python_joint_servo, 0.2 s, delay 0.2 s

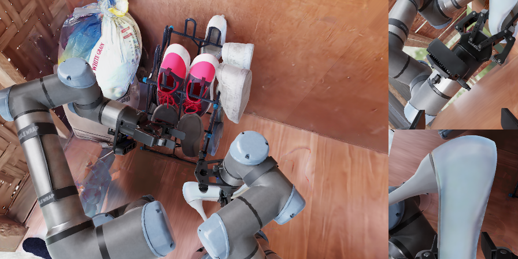R joints -39 -55 -100 -119 95 -59, 206 -129 411, -11 -1 -99, 94 33 -11, 50. L joints -49 -76 -95 -196 48 -43, 264 28 572, -11 -99 9, 67 -14 -73, 87. Camera 3 -14 1227, 42 2 -91, 28 -95 11
right.servo_j([-0.679, -0.967, -1.746, -2.084, 1.653, -1.025])
right.gripper.move(0.050)
left.servo_j([-0.847, -1.334, -1.651, -3.423, 0.839, -0.748])
left.gripper.move(0.087)

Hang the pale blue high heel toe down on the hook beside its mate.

right.gripper.move(0.012)
left.servo_j([-0.703, -1.234, -2.054, -3.085, 1.014, -1.328])
left.gripper.move(0.088)
